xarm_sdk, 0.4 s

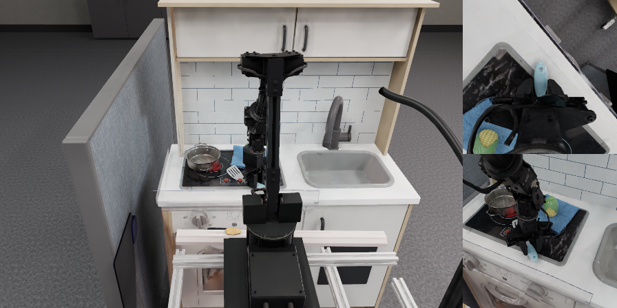R 237 13 18, 0 0 -100, -75 66 0, 22. Camera -529 77 576, 85 0 -53, 0 -100 1
arm.set_servo_cartesian([236.8, 12.6, 18.1, -179.8, 0.0, -131.2])
arm.set_gripper_position(338)

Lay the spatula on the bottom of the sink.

arm.set_servo_cartesian([238.3, 12.7, 27.3, -179.9, -0.1, -131.2])
arm.set_gripper_position(0)
